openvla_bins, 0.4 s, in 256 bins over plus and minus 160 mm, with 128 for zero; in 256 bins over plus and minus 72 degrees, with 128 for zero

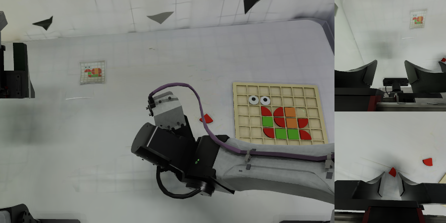R 9 85 684, -22 -22 95, 92 -36 13, 39. L -326 -41 604, 3 -3 100, 100 1 -3, 87. Camera 682, -2 -39 -92

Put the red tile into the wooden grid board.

128 128 128 128 128 128 37 128 128 128 128 128 128 255
